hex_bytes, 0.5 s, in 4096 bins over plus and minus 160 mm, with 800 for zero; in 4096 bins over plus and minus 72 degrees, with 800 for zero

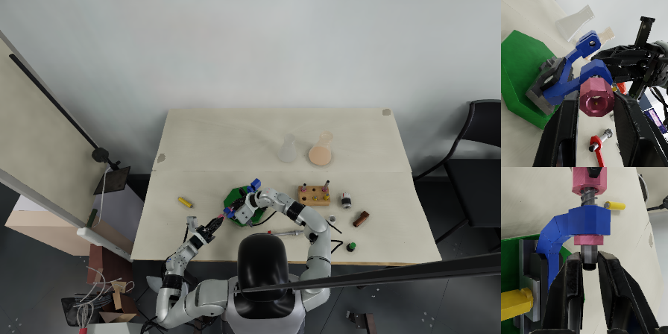R -90 944 417, -77 63 8, -53 -70 48, 12. L -139 949 369, 69 1 72, 42 -82 -39, 24. Camera 1053, -2 85 53, 100 3 0

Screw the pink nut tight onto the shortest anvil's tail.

7F87FA803800800800FFF7FD8027FA800800800FFF
